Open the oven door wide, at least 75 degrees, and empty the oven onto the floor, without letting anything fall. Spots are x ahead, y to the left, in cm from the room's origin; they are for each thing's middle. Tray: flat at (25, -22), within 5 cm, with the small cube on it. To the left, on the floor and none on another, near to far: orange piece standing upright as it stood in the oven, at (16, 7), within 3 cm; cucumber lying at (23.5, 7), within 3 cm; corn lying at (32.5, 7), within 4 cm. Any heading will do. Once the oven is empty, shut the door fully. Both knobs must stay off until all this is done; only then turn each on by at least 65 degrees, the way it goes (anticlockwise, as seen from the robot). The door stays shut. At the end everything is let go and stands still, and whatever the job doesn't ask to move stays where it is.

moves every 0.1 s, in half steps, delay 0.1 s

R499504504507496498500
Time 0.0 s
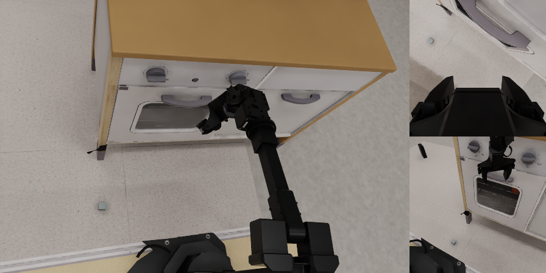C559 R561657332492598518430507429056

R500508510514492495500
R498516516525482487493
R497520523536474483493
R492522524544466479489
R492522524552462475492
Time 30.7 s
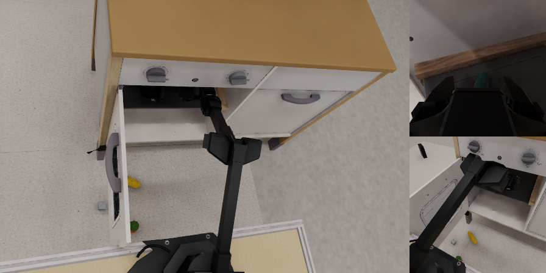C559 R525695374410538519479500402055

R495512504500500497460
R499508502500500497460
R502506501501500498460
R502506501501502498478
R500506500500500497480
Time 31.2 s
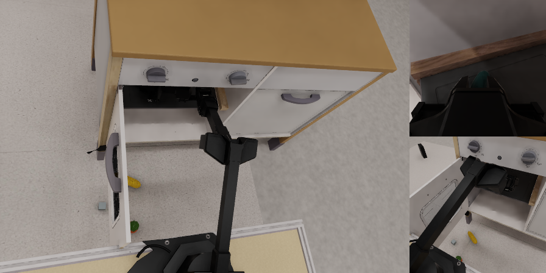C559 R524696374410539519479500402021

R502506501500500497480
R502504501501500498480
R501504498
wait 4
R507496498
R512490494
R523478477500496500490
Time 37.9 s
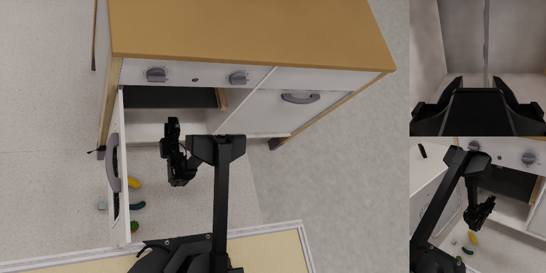C559 R550702355487503599499600497035

R500492503
R502494501
R500494503
R500494503
R500494500
R500496500
hold
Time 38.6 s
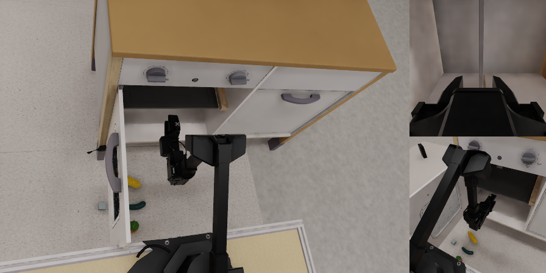C559 R549701355487501599500600499034

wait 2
R499502507
R499502514
R498500529
R496504540
R496502545
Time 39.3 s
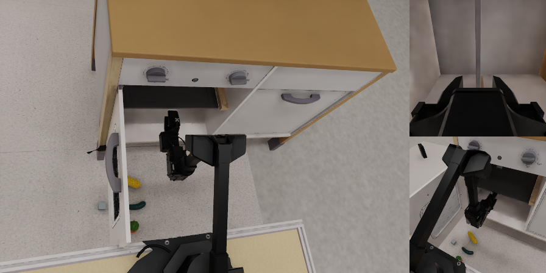C559 R549700359487500599500600500034

R497504543
R498504532
R501506521
R503510510496500499466
R502512501496500499466
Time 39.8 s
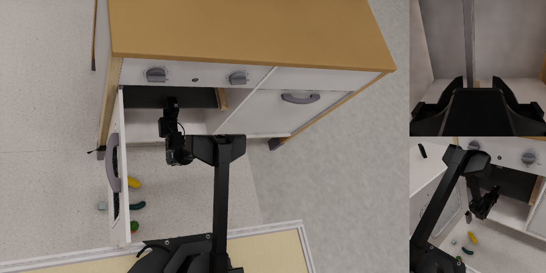C559 R547698368487498599499600502027

R503510500497500500480
R503504500500500500495
R504504498500500500495
R503504500500500500495
R501504498
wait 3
R501498496
R502492494
R503480490
R506476479
R507468472497500500495
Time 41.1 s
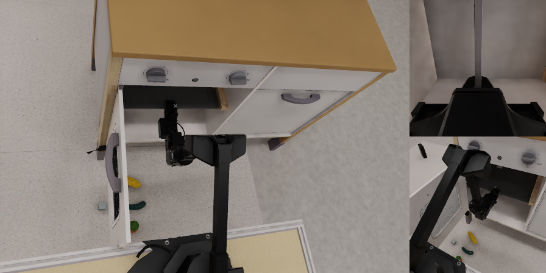C559 R548698366487500599500600500006

R506464466
R507456468498502499495
R505436474503500500495
R506430469503500500495
R508434463500500500495
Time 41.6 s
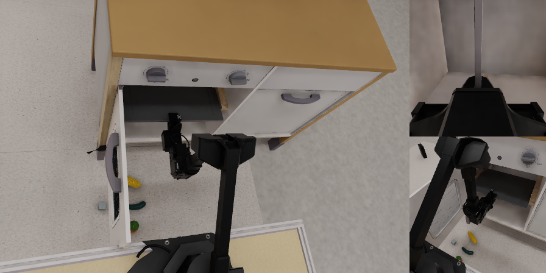C559 R550695354488512598502599488006

R510436457496500499495
R513434454494500498495
R512434451494500498495
R514434450491500498495
R512434449490500497495
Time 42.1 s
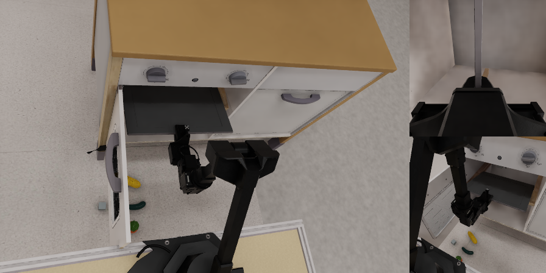C559 R552687342488525596504597476006

R512432449492500497495
R514432450492500497495
R512436449492500497495
R512434449492500497495
R511434453490500497495
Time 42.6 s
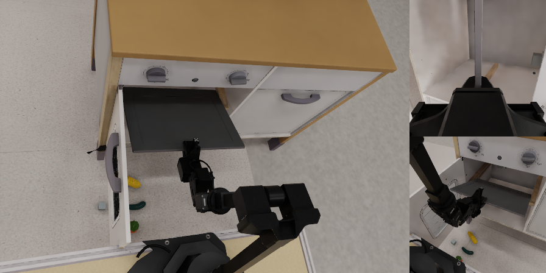C559 R555676325489544589507590457006

R511438450490498497495
R511442450492498497495
R511464453491500495495
R512484459491502495495
R509514472485502496495
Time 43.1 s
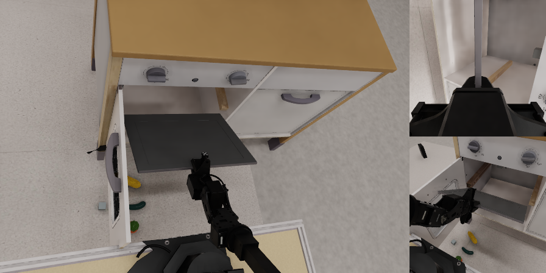C559 R558670313491559581511581442006

R508536481482500496495
R513556493476504494495
R521570499471510495495
R535578507471522498495
R548578517474530498495
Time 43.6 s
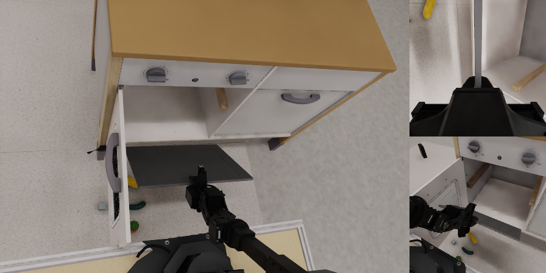C559 R561684307496576565512565425006

R559580518480536497495
R566582516481538495495
R572580518488542493495
R575576521496546492495
R578570523504546485495
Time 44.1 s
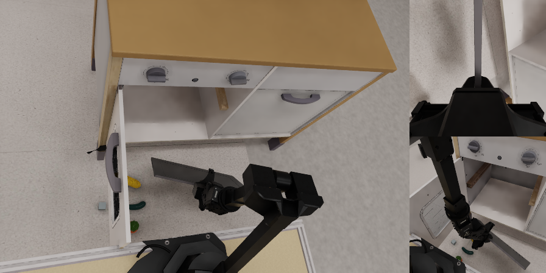C559 R576704311518585549488552415006

R578568520506546479495
R575566521508546476495
R571564520510544475495
R558560520513542480495
R546560518515542487495
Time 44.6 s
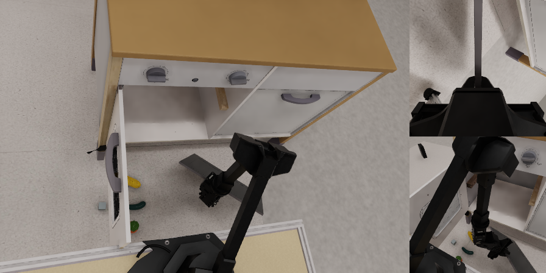C559 R593721316551576541466561428006

R532556515521540499495
R521552512524536506495
R515546507519528508495
R513540503517522508495
R512534501512514504495
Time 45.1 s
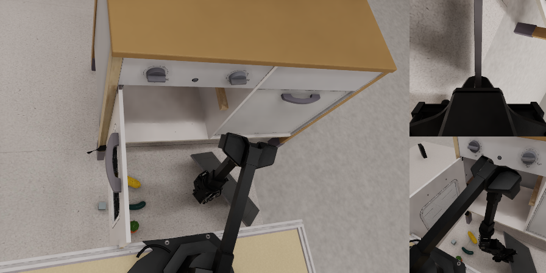C559 R598736317560573534445568451006

R509530505507506501495
R507518508506502499495
R505510509
R499512504501498498514
R494516501
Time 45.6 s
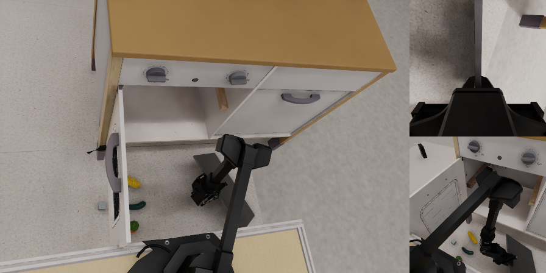C559 R600742318561572533441570459008

R483528492501498498507
R475540486
R467550484
R467552484
R469554484500500500506
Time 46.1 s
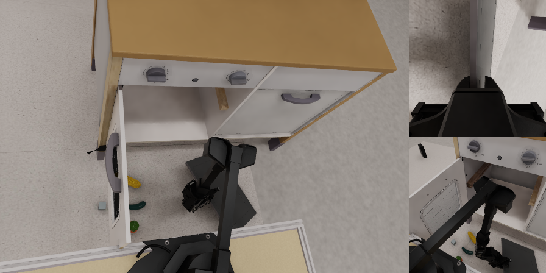C559 R595753314561571534442570458016

R472554483500500500506
R474554488501500498507
R477556487
R479560488
R480562490
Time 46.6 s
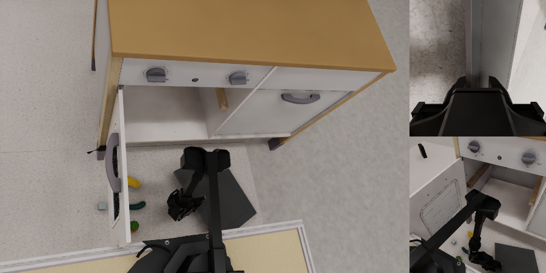C559 R589765311562571535443571458025

R481556488
R480550487
R475532486500500503505
R472518483
R476506489
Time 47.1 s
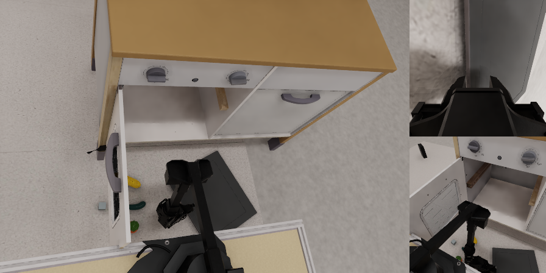C559 R585777307562570535443571459030

R480504490
R489502494
R494502495
R498504493
R498502493
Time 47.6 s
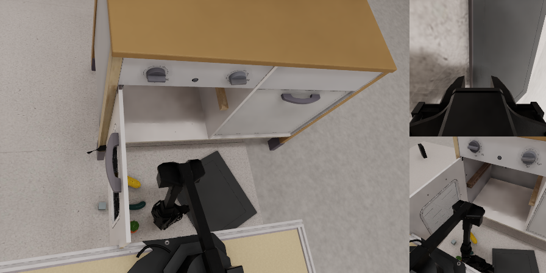C559 R582777307562570537443572459030

R496502495
R496502495
hold
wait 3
R494496498
R491492495
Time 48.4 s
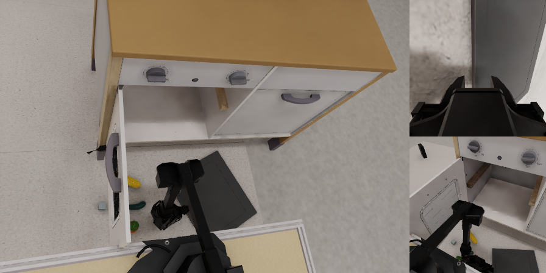C559 R582777306561570536442571459030

R476484494498490506509
R465478496497484510510
R444476510497470523516
R429478516497460533511
R423480514494454541511
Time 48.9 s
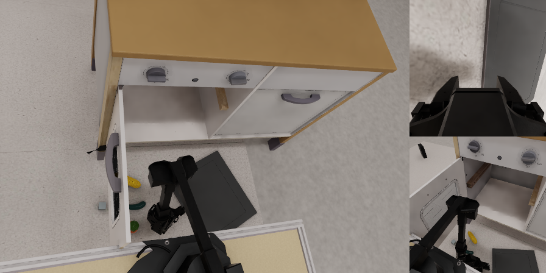C559 R572773304544579542440561448049

R419484516492450547506
R420482519491452551500
R421480520491454551500
R430474519492456549500
R432470518493456548500
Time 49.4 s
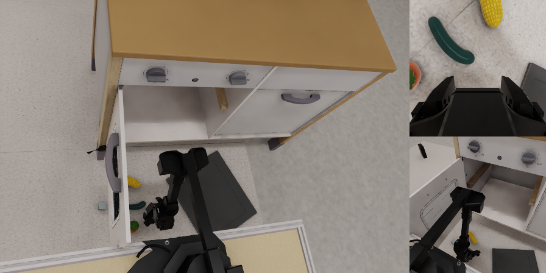C559 R551771307489590542450532420055

R441468515491456544500
R445468513494454541500
R449468513495452536500
R450468512494450534500
R458474508495454526500
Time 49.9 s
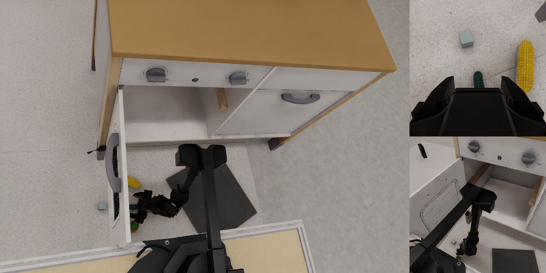C559 R534764305442580515482506402055

R468478505494460521500
R478484506496470515500
R483490509501478508500
R488492509502490507500
R492494507504494505500
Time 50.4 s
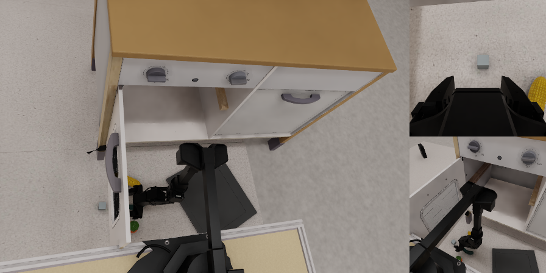C559 R528761305431572494508499400055

R496494505
R496494505
R498496503
R498496503
R499496504
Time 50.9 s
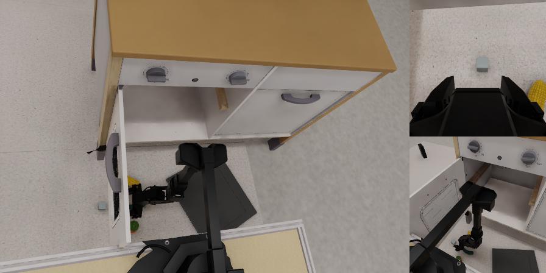C559 R528761306431572493509499400055

hold
hold
R489508501
R480520502
R461542498
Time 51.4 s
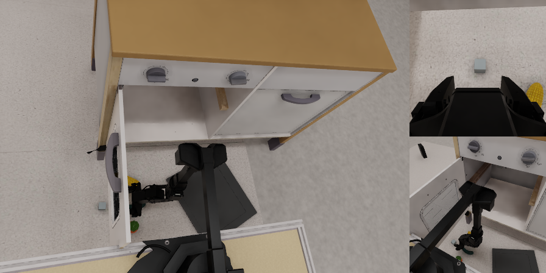C559 R527761307430571494510501401055

R447560487
R448564479
R455562480
R468554485
R479548488
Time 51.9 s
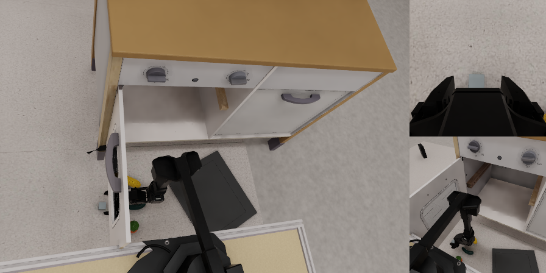C559 R515773307430571493512502401055

R487536487
R492526491
R498516493497504498460
R501510496498504496460
R504506495498504496460
